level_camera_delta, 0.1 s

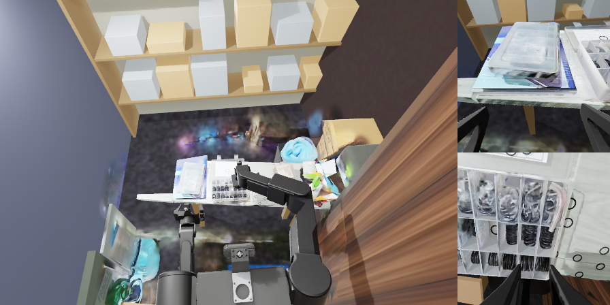R 34 1263 612, 0 100 -1, 99 0 14, 29. L -234 1275 509, -5 39 92, 100 1 5, 99. Camera 1335, -2 83 55, 100 3 0

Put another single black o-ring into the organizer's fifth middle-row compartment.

R557498487500499500502
